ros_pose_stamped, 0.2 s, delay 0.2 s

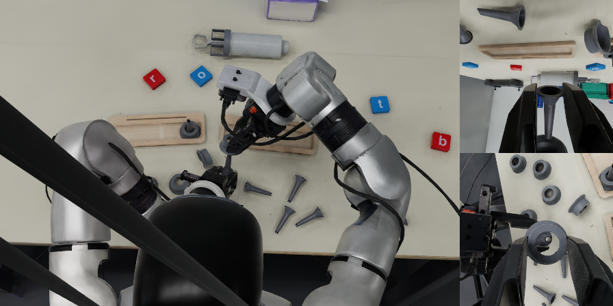R 301 -11 148, -24 59 -77, 89 -17 -41, 31. L 272 0 84, 72 -22 -65, 26 97 -5, 21. Camera -77 -31 955, 40 3 -91, 7 -100 0
right_pose: {position: {x: 0.3014, y: -0.0111, z: 0.1477}, orientation: {x: -0.762, y: -0.552, z: -0.081, w: 0.328}}
right_gripper: {position: 0.0314}
left_pose: {position: {x: 0.2715, y: -0.0003, z: 0.0843}, orientation: {x: 0.108, y: 0.903, z: -0.076, w: 0.409}}
left_gripper: {position: 0.0208}

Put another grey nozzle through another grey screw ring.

right_pose: {position: {x: 0.3075, y: -0.0099, z: 0.1523}, orientation: {x: -0.773, y: -0.540, z: -0.074, w: 0.324}}
right_gripper: {position: 0.0204}
left_pose: {position: {x: 0.2738, y: -0.0019, z: 0.0859}, orientation: {x: 0.127, y: 0.897, z: -0.068, w: 0.418}}
left_gripper: {position: 0.0088}
